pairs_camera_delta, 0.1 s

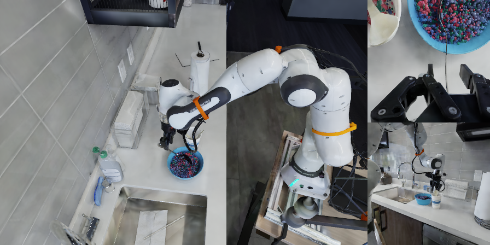R -74 109 1071, -6 77 64, -37 58 -73, 46. Camera 1157, 0 -65 -76

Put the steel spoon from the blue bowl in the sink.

position x=-7 y=+11 z=+12 rotation rx=+0.1 ry=-0.2 rz=+0.0 grip=-1
